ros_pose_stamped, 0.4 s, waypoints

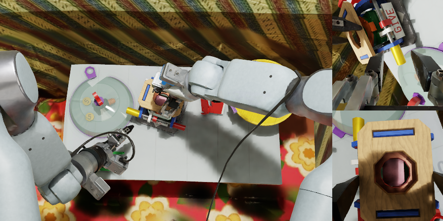R 488 30 111, 10 37 -92, 97 -24 1, 92. L 378 125 121, 61 -43 -67, -44 52 -73, 36. Camera 117 -5 1316, 27 2 -96, 7 -100 0
right_pose: {position: {x: 0.4879, y: 0.0299, z: 0.1106}, orientation: {x: -0.772, y: -0.605, z: -0.154, w: 0.117}}
right_gripper: {position: 0.0917}
left_pose: {position: {x: 0.3778, y: 0.1249, z: 0.1209}, orientation: {x: -0.348, y: 0.845, z: -0.342, w: 0.220}}
left_gripper: {position: 0.0357}

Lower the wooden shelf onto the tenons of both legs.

right_pose: {position: {x: 0.4890, y: 0.0293, z: 0.0983}, orientation: {x: -0.772, y: -0.605, z: -0.154, w: 0.116}}
right_gripper: {position: 0.0760}
left_pose: {position: {x: 0.3777, y: 0.1249, z: 0.1208}, orientation: {x: -0.348, y: 0.845, z: -0.342, w: 0.221}}
left_gripper: {position: 0.0365}
